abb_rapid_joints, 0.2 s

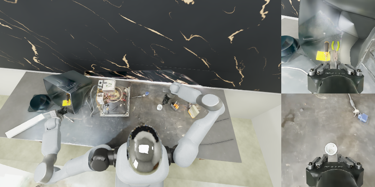R joints 45 52 -112 83 58 -23 -45, 520 -235 127, 4 21 -98, 99 -17 0, 24. L joints 109 -25 -64 -81 -68 26 7, 480 703 145, 77 18 -61, 22 -97 0, 17. Camera -88 29 1347, 51 -3 -86, -3 -100 2
T_ROB_R: MoveAbsJ [44.9,52.5,-112.1,83.5,58.1,-22.9,-44.9], vmax, fine, tool0;
T_ROB_R: g_MoveTo 24.0;
T_ROB_L: MoveAbsJ [109.4,-24.6,-64.4,-81.5,-68.3,26.4,7.1], vmax, fine, tool0;
T_ROB_L: g_MoveTo 16.9;

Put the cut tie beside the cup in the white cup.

T_ROB_R: MoveAbsJ [44.8,52.5,-112.1,83.2,58.0,-22.9,-45.0], vmax, fine, tool0;
T_ROB_R: g_MoveTo 23.5;
T_ROB_L: g_MoveTo 18.4;
